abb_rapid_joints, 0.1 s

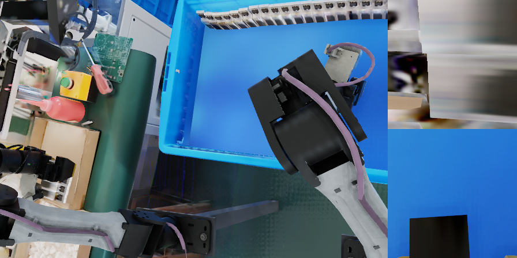R joints 29 139 53 17 28 46, 366 -114 26, 50 -25 -83, -39 -92 5, 45. L joints 69 117 83 -56 -1 -101, 132 581 207, -3 0 -100, 18 98 0, 81. Camera 147 -192 882, 11 48 -87, 6 -88 -47
T_ROB_R: MoveAbsJ [29.2,139.1,53.4,17.0,27.8,45.9], vmax, fine, tool0;
T_ROB_R: g_MoveTo 45.3;
T_ROB_L: MoveAbsJ [68.9,116.6,82.5,-56.2,-1.4,-100.9], vmax, fine, tool0;
T_ROB_L: g_MoveTo 80.7;

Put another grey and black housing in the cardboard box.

T_ROB_R: MoveAbsJ [29.1,139.5,53.6,18.8,26.6,45.0], vmax, fine, tool0;
T_ROB_R: g_MoveTo 45.9;
T_ROB_L: MoveAbsJ [68.9,116.3,82.8,-56.1,0.0,-99.9], vmax, fine, tool0;
T_ROB_L: g_MoveTo 66.0;
